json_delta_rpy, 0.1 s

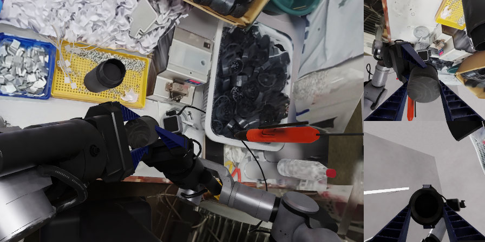R 311 32 283, 52 66 54, -15 69 -71, 55. L 309 47 297, 15 -69 -71, 98 21 0, 55. Camera 302 201 803, 5 -43 -90, -2 -90 43

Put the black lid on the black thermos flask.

{"right": {"position": {"x": 0.1, "y": -0.4, "z": -0.2}, "rotation": {"roll": 0.0, "pitch": -0.4, "yaw": 0.0}, "grip": 0.70}, "left": {"position": {"x": -0.3, "y": -0.7, "z": 0.0}, "grip": 0.14}}
